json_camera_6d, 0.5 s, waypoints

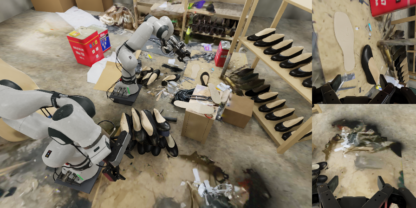R -114 265 712, 48 69 54, -27 70 -66, 89. L 348 -461 1859, 72 63 30, 58 -31 -75, 89. Camera 1233, 0 -67 -74
{"right": {"position": [-0.114, 0.265, 0.712], "rotation": [0.835, -0.176, -0.522, -0.265, 0.702, -0.661], "gripper": 0.089}, "left": {"position": [0.348, -0.461, 1.859], "rotation": [0.383, -0.714, 0.585, 0.581, -0.306, -0.754], "gripper": 0.089}}

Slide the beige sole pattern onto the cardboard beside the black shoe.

{"right": {"position": [-0.114, 0.265, 0.712], "rotation": [0.835, -0.176, -0.522, -0.265, 0.702, -0.661], "gripper": 0.089}, "left": {"position": [0.349, -0.464, 1.857], "rotation": [0.382, -0.713, 0.588, 0.577, -0.313, -0.754], "gripper": 0.089}}
